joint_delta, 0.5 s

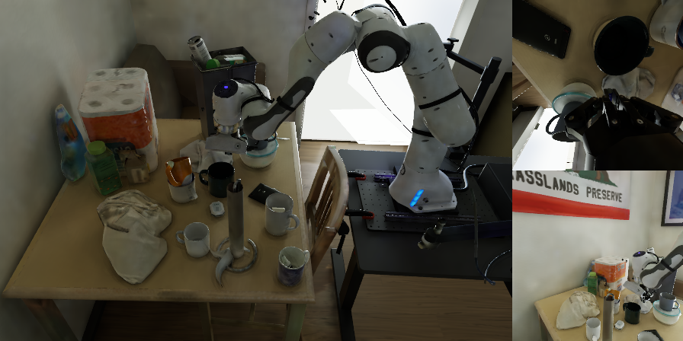R joints 5 33 -12 -107 -21 140 105, 645 -120 118, 3 -34 -94, 100 -7 5, 16. Camera 529 982 1000, 1 -75 -66, -100 -3 2

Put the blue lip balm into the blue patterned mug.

R483326568382647452414484
